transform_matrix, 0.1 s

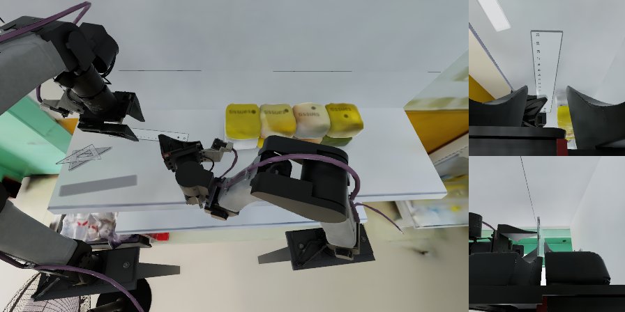R 292 119 125, 96 27 -1, -1 -1 -100, 2. L 312 188 148, 3 -2 -100, 99 -16 3, 58. Camera -32 -10 618, 46 -9 -88, -10 -99 5
right matrix: 0.273 -0.007 0.962 0.292 -0.962 -0.007 0.272 0.119 0.005 -1.000 -0.008 0.125; gripper: 0.002
left matrix: 0.163 0.986 0.028 0.312 0.987 -0.163 -0.017 0.188 -0.012 0.031 -0.999 0.148; gripper: 0.058

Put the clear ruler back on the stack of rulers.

right matrix: 0.274 -0.007 0.962 0.292 -0.962 -0.008 0.274 0.119 0.006 -1.000 -0.009 0.125; gripper: 0.000
left matrix: 0.180 0.984 -0.003 0.308 0.984 -0.180 -0.011 0.189 -0.012 -0.001 -1.000 0.134
